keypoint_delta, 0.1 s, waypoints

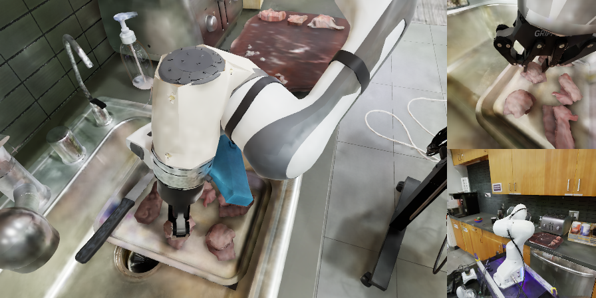R -123 500 225, -23 97 -9, -15 6 99, 43. Camera 422, -5 78 63, 100 7 0

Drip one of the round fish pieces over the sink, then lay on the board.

R510429514497503540509498460
